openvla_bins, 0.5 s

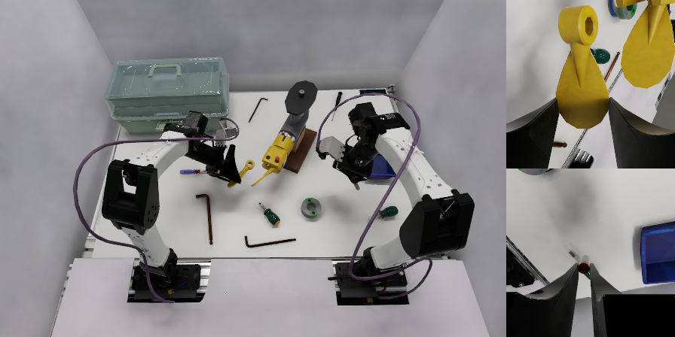R 298 30 886, -17 46 87, 34 -80 49, 12. L -59 33 933, 80 35 49, 52 1 -86, 51. Camera 946, -2 -50 -87

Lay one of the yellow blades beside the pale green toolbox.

141 146 175 108 186 114 0 118 94 167 180 87 145 32
